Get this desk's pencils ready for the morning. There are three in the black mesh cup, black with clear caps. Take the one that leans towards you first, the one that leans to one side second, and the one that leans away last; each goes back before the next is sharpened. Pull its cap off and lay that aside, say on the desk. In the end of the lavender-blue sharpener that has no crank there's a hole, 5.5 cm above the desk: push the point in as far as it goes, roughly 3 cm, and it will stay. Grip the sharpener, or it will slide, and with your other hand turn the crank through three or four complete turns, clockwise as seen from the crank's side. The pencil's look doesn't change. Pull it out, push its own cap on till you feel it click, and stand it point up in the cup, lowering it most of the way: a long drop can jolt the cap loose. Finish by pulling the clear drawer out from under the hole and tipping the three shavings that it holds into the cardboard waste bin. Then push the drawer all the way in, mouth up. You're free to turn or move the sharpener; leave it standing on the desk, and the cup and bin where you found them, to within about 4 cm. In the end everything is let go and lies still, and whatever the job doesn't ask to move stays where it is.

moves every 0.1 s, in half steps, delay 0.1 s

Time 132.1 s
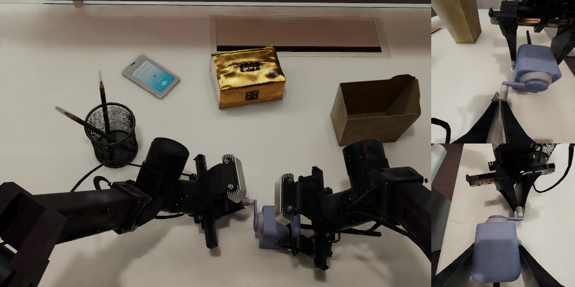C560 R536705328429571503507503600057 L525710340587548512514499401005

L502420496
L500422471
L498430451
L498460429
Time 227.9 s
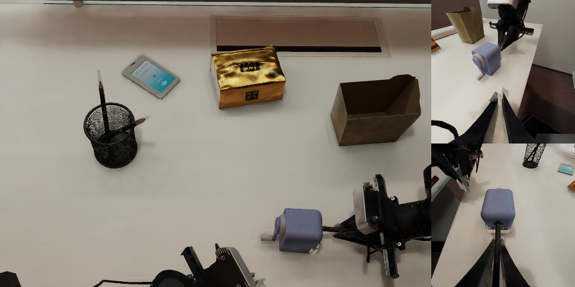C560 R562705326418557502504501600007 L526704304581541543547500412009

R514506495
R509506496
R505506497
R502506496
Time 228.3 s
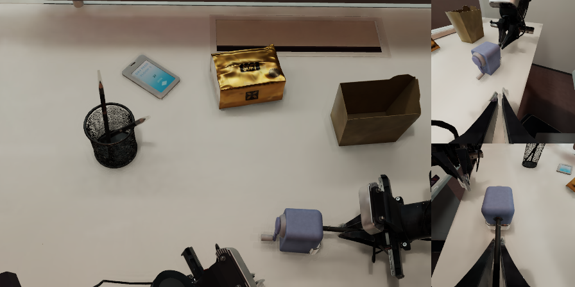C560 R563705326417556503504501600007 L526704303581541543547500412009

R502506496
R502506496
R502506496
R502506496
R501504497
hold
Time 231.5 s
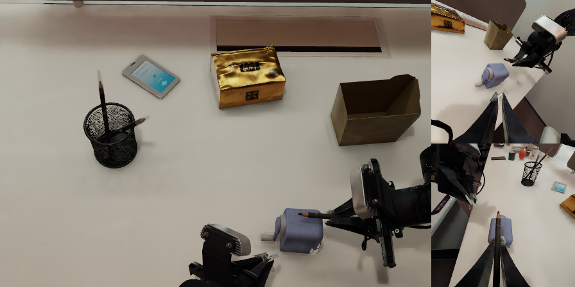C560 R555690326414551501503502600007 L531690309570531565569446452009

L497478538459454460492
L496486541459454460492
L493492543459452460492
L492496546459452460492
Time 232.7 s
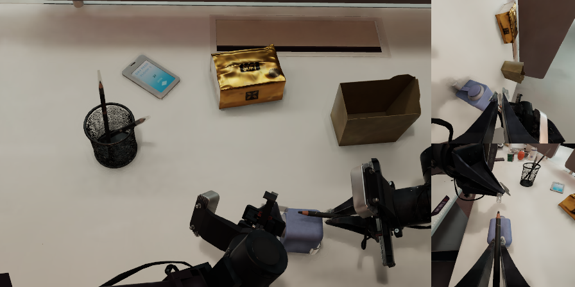C560 R554690326413550502504502600007 L533683329537545581521411539009

L492500503
L493500504
L493500504
L492500503
L493500504
L493498504
L493500504
L493500504
L493498504
L493498504
L493498504
L493498504
L493498504
L495498503
L497498502
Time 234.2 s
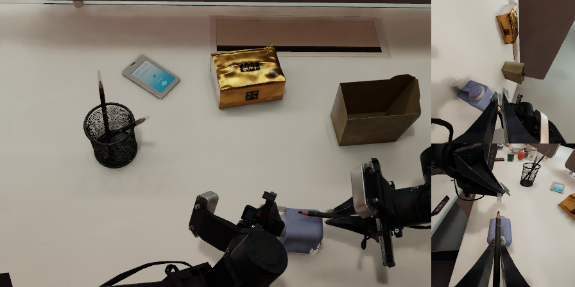C560 R554690326413550502504502600007 L532684329537545582521411540009

hold
hold
L509500499
L519500497
L521504495
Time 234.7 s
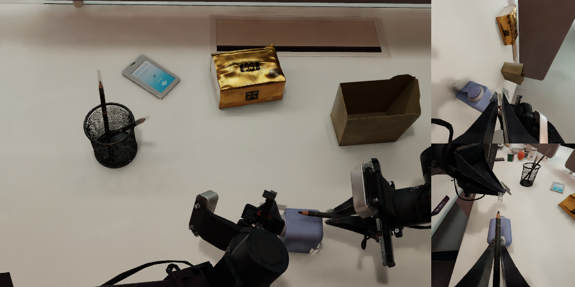C560 R554690326413550502504502600007 L533683329536544582520410540009

L515506494
L517506496
L520504494
L526504492
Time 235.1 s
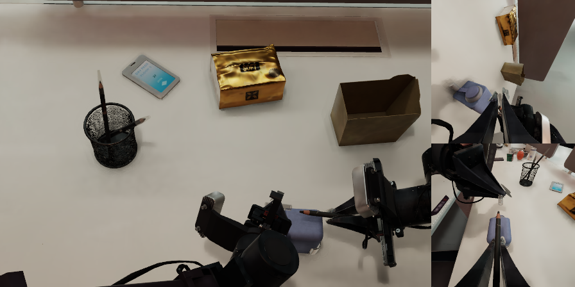C560 R555690326414550503504502600007 L534684330533544583521410539009

L530506487498506497492
L529506485498508497492
L532504483497510495492
R497496499 L538504481497512495492
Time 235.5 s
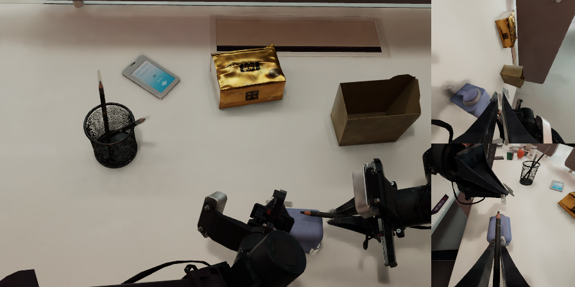C560 R555690326414551502504502600007 L534684331529543585520410539009

R497496499 L537504480494514494492
R496496501 L538506477494516494492
R494496499 L535504477494516494492
R494496499 L535504477494516492492
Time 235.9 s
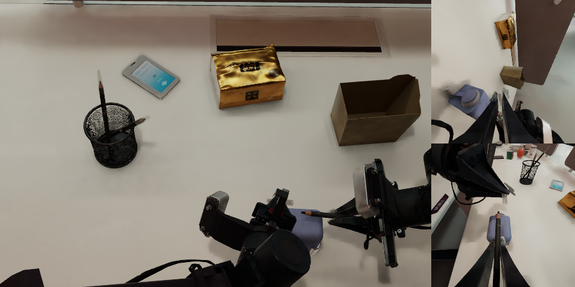C560 R556690326414552503504502600007 L535684332528543586521410539009

R493496500 L535504477494518492492
R493494500 L536504478494518492492
R493494500 L536504478494516492492
R494494499 L535504477494518492492
R494496499 L535504477494518492492
R493496500 L536504478494518492492
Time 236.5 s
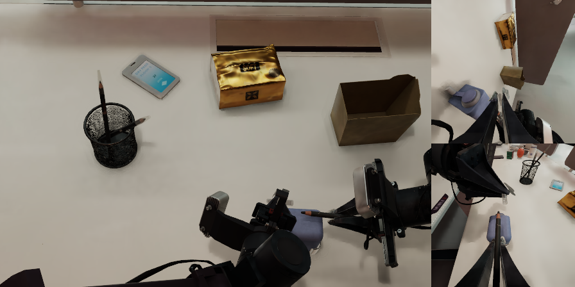C560 R556690326414552503504502600007 L535684332528543586520410539009

R493494500 L536502478494516492492
R493494500 L535502477493518493492
R494494499 L535502477494518494492
R493494500 L500500500500500500492
R493494500 L500500500
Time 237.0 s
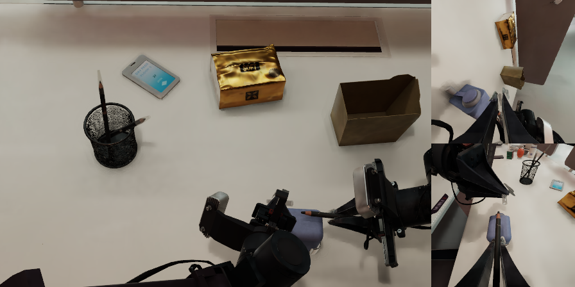C560 R556690326414552503504502600007 L535684331527543586521410539009

R494496499 L505500497
L510502493497506499492
R502498503 L510504493497506499492
R503498505 L510504493497506499492
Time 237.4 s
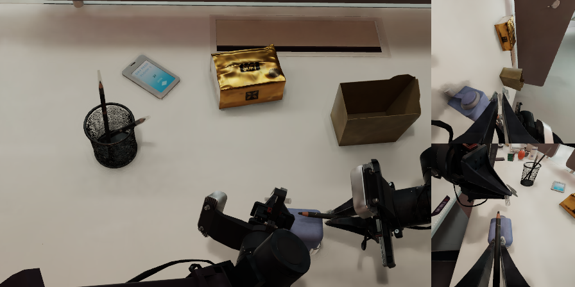C560 R554690326414550501503503600007 L534684332526542587520410538009

R505500504 L509506492497506499492
R507500503 L509506492
R505500504 L507504493
R505502504 L507504493
R507502503 L505504487496510498492
R508500504 L503502483495514496492
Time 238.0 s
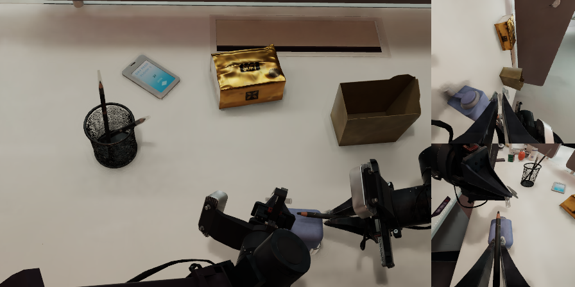C560 R554690326413550501503503600007 L534684332527543586520410538009

R506500506 L503500479494518494492
R507500507 L505500479495516496492
R507502507 L512502478493518497492
R506500506 L514500478495516496492
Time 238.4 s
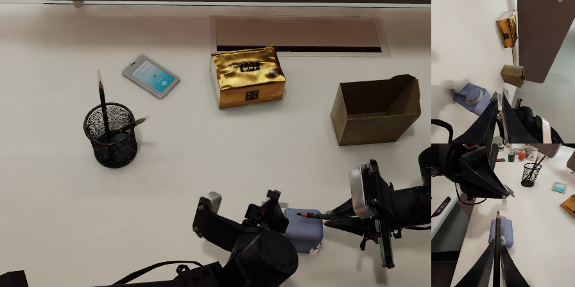C560 R554690326413550501503503600007 L533684330532544584520410540009

R506502506 L513496484498512497492
R507502503 L511498488499510498492
R507502503 L510498491499508498492
R507502503 L509498492499506498492
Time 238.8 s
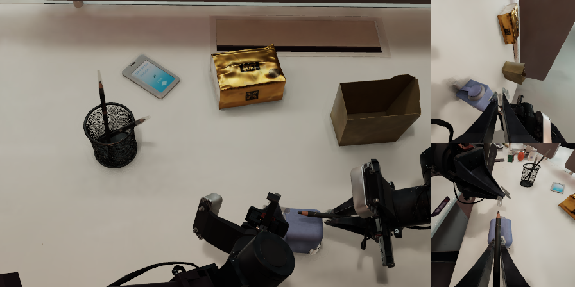C560 R554690326413550502504503600007 L534684328536545582521411540009

R507502503 L506498494
R507502503 L504498495
R507502503 L504498495
R504502502 L506498494
L504498495
L504498495
R503502501 L504498495
R504502502 L504498495
L504498495
L507500496
L507500496
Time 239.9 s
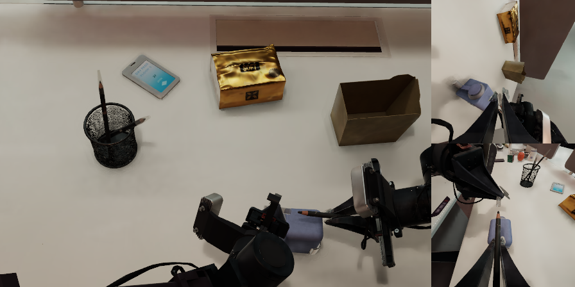C560 R554689326413550502504503600007 L534684328536545581521411540009

L505500497
L505500497
L511502495
L517502496
L521504495
L523504494
L522504493
L520504491
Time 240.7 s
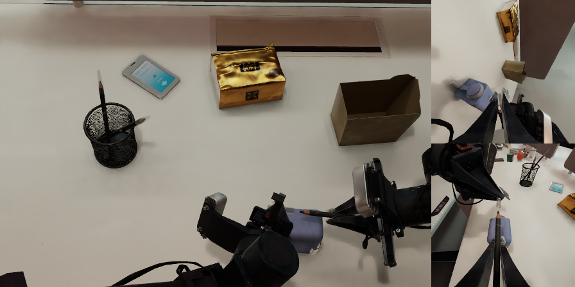C560 R555690326413550502504503600007 L535684329536545582521411540009

L519502492
L519502492
L516502492
L514502493
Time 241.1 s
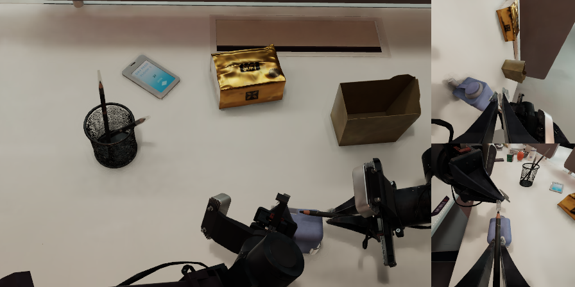C560 R555690326413550502504503600007 L537684328536545582521411540009

L513502491
L512502492
L512502492
L512502492
L512502492
L512502492
L510502493
L508502494
